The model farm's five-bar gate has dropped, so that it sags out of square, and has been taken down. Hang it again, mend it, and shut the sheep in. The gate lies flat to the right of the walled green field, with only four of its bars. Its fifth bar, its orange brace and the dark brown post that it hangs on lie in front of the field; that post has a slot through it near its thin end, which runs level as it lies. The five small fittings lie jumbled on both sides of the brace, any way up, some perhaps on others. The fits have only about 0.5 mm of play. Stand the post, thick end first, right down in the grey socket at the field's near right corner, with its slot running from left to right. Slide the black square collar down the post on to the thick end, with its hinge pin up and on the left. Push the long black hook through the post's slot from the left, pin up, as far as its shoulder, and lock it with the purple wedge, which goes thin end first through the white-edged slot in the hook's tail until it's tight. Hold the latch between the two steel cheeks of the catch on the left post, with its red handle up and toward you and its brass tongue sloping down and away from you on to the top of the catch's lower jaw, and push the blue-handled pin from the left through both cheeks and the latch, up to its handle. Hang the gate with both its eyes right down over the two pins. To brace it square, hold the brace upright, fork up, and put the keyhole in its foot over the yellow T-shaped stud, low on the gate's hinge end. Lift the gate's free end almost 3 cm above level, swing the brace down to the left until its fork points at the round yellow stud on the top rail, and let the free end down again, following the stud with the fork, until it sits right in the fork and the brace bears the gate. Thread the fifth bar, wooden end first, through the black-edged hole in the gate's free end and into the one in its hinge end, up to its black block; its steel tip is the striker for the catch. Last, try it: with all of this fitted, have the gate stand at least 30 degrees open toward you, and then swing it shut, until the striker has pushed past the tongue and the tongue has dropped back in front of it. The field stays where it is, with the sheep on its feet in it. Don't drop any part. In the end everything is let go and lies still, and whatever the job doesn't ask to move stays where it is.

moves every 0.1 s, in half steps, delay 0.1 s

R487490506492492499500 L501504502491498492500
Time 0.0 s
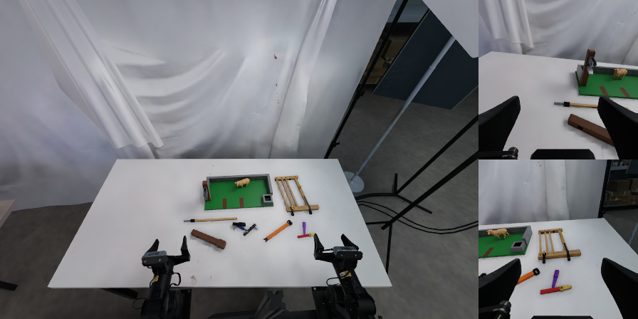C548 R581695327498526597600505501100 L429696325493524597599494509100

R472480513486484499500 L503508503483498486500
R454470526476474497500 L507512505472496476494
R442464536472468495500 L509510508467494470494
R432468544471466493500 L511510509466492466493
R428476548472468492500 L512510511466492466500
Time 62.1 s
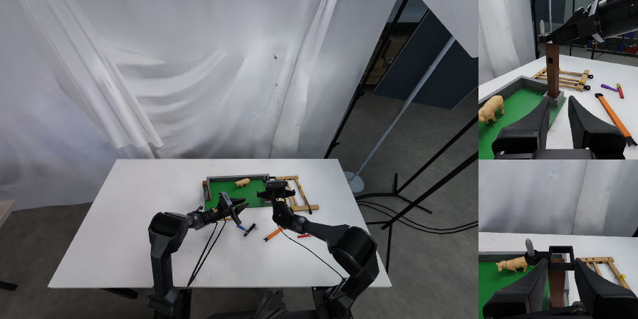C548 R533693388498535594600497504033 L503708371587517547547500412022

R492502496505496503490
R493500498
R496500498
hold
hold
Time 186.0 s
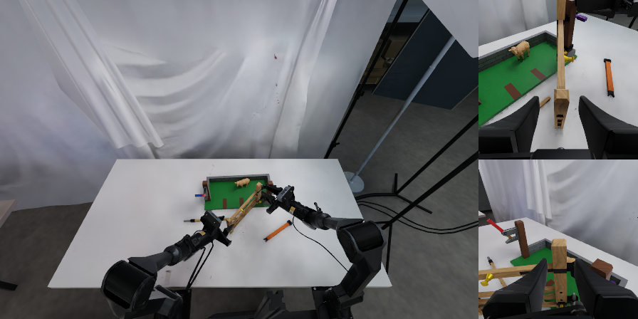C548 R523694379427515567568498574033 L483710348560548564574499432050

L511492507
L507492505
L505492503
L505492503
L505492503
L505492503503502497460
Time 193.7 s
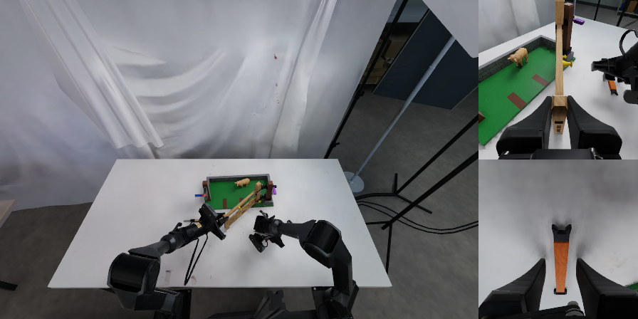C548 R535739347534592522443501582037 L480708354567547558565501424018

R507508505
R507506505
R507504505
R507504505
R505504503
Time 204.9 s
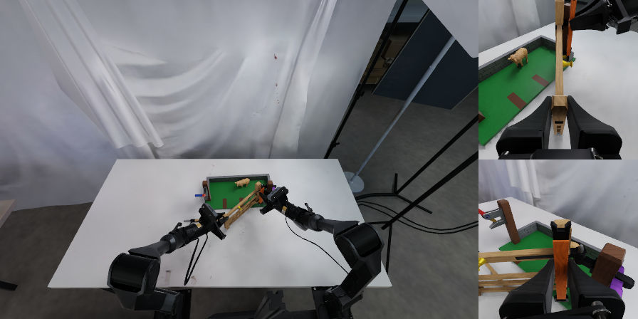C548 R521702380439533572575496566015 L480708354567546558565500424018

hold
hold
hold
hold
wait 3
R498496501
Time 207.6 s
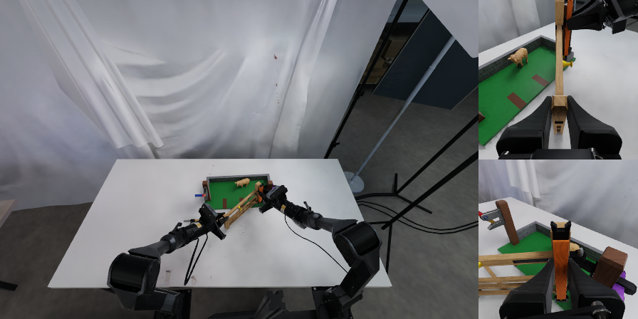C548 R520702382439533572575496566014 L480708354567546558565500424018

R494500508
R494500508
R497500505
hold
hold
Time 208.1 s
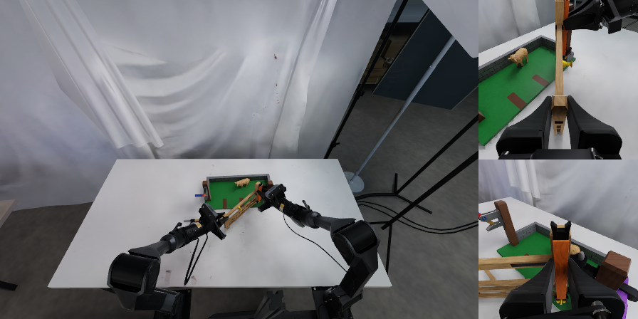C548 R519702383439533572575496566014 L480708354567546558565500424018

hold
R496500498505500496490 L500498500
R493500495508500494490 L499496498
R491502492512502490490 L499494498
R489502491514502486490 L499490498
R488502486517502483490 L500488497
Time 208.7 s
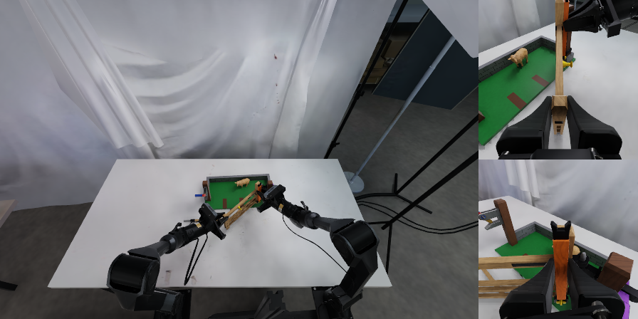C548 R518702382440533573576492565014 L480708354567546558565500424018

R487504485519500482490 L499488498
R484504484519500479490 L499488498
R484506484520500478490 L499488498
R484506484520500478490 L497486500
R483506483520500478490 L497486500
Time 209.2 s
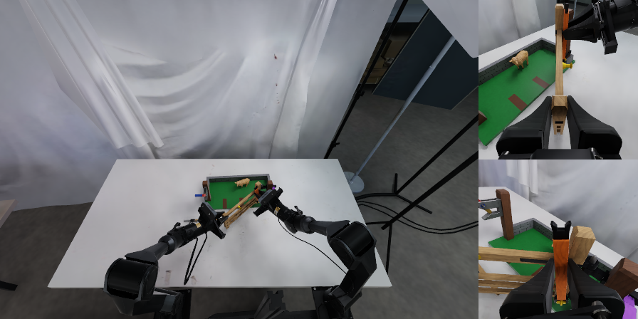C548 R515702380445532577574476563014 L480705354567546558566500424018

R486508483520500478490 L499486498
R486510483522502479490 L499486498
R486510483522502479490 L499484498
R486510483522502479490 L499484498
R487510485520502480490 L498486501
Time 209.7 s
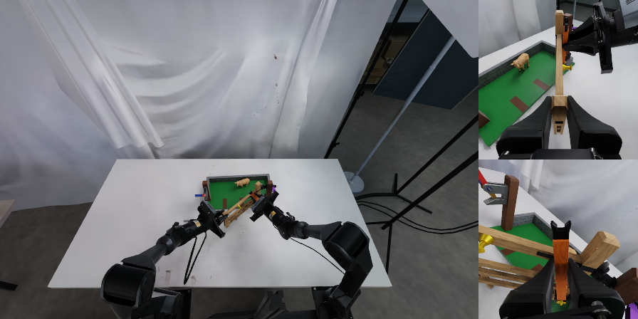C548 R511704377449530581568456559015 L480702354567546558565500424018

R488512486520502480490 L498486501
R488512486519502482490 L498486501
R490510488517500483490 L498488501
R495508491512500487490 L500492500
R495508491511500488490 L498492501
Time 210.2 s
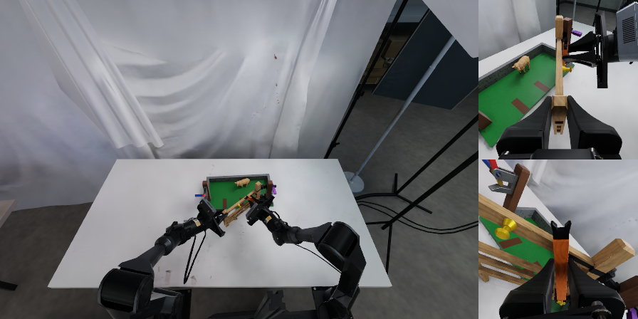C548 R508706374453527584561441553015 L480700354567546558565500424018

R494508490512500487490 L498490501
R494510490512502487490 L498490501
R495510491512502487490 L500490500
R498506494509502492490 L500492500
R500502497505500496490 L498494501
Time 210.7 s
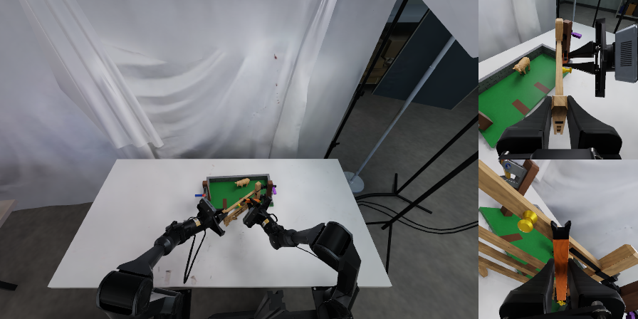C548 R506708372455525586555432548015 L480698354567546558565500424018

hold
hold
hold
hold
hold
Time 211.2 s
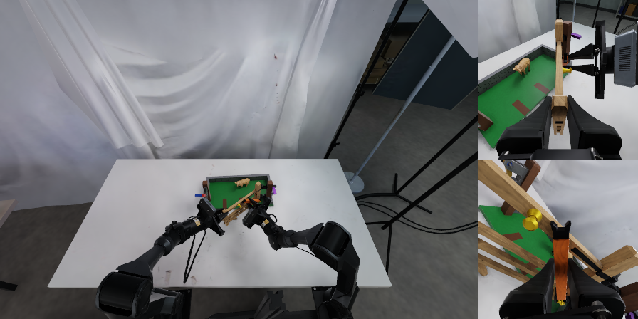C548 R506708372455525586555431548015 L480698354567546558565500424018

hold
hold
hold
R500502497504500499490
R500504494506500498490
R500504494507500496490
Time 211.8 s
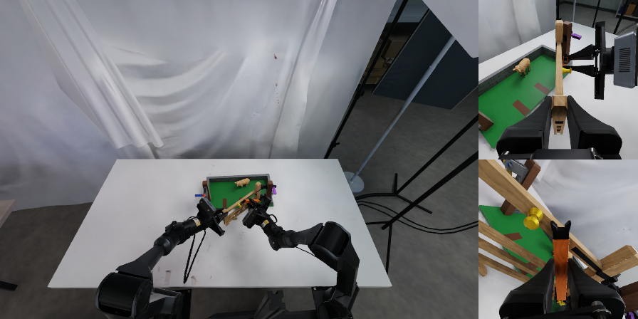C548 R506708372455524586555431547015 L480698354567546558565500424018

R498506494509500495490
R498508494509500492490
R498508494509500492490 L498500501
R498508494509500492490 L500498500
R496508495508502491490
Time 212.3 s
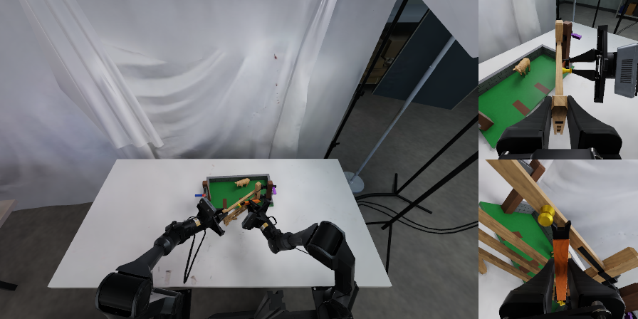C548 R505709371455520587552426543015 L480698354567546558565501424018

R497506497506502492490
R497506497505502493490
R499504498503502495490 L498502501
R500502500 L498506501
R498504501502502496490 L498510501
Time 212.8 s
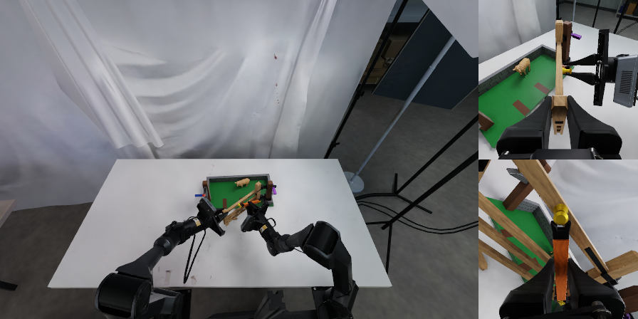C548 R505710370456518588548422540015 L480698354567546558565501424018

R497504500502502496490 L498514501
R497504500503502495490 L500520500
R497504500 L500522500
R497504500505502496490 L500524500
R497504500 L500524500
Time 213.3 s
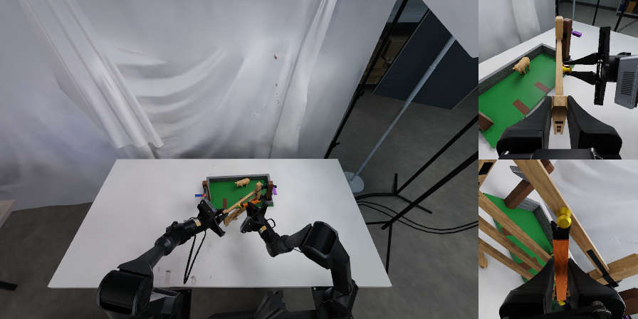C548 R504711370457517588545420538015 L480700354567546558565502424018

R497504500503502495490 L500522500
R497504500 L500520500
R497504500 L500518500
R497504500502502496490 L500518500
R498504501 L500514500
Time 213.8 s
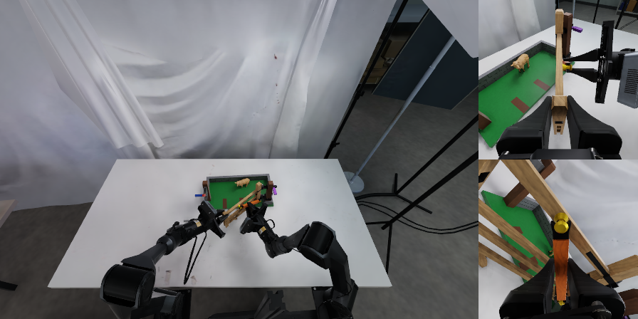C548 R504712370457516589544418536014 L480703354567547558564502424018

L502510499
L502508499
L500508500
L500506500
L500506500
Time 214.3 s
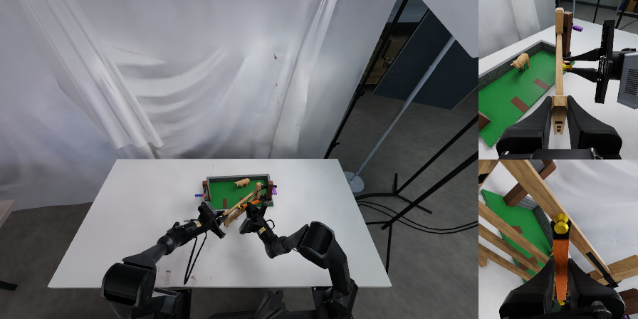C548 R504712369458516589544417535014 L480704354567546558565502424018

L502506499
L502506499
L502504499
L500504500
L500504500
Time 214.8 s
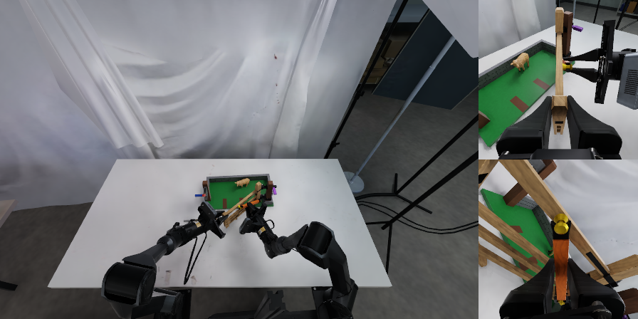C548 R504712370458516589544417535014 L480704354567546558565502424018

R500500500500500500514 L502504499
R500500500500500500512 L502504499
R502500499500500500509 L502504499
hold
hold
hold
